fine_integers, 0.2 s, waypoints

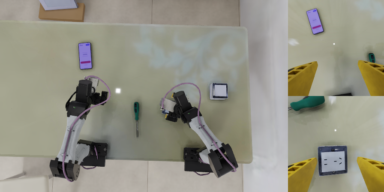R 254 -123 70, 21 37 -90, 96 -24 13, 93. L 296 274 182, 44 -6 -90, -13 -99 0, 94. Camera 133 14 1422, 12 1 -99, 5 -100 0
25358,-12317,6978,-22787,-18230,-6073,9342,29574,27364,18235,30221,-1942,7019,9379

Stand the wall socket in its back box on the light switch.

25003,-12383,6350,-22944,-18128,-5872,9438,29553,27412,18253,30304,-1915,7033,9440
